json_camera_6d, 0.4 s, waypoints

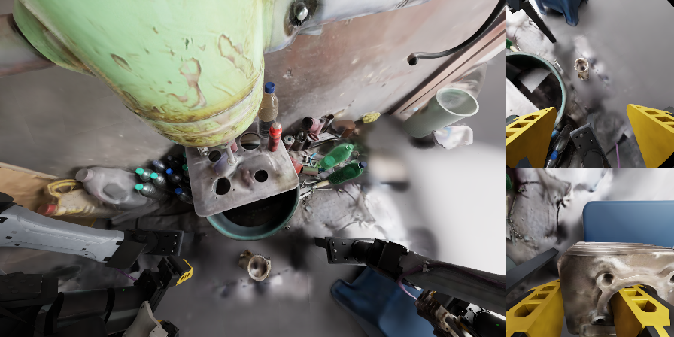R 570 402 429, 5 28 96, 63 74 -25, 48. L -173 285 316, 43 52 74, -45 83 -32, 93. Camera 569, -3 -37 -93
{"right": {"position": [0.570, 0.402, 0.429], "rotation": [0.778, -0.613, 0.138, 0.626, 0.740, -0.248], "gripper": 0.048}, "left": {"position": [-0.173, 0.285, 0.316], "rotation": [0.780, 0.196, -0.594, -0.452, 0.833, -0.318], "gripper": 0.093}}

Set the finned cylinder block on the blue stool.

{"right": {"position": [0.597, 0.417, 0.391], "rotation": [0.764, -0.634, 0.121, 0.623, 0.676, -0.393], "gripper": 0.022}, "left": {"position": [-0.174, 0.284, 0.317], "rotation": [0.779, 0.192, -0.597, -0.451, 0.833, -0.320], "gripper": 0.093}}
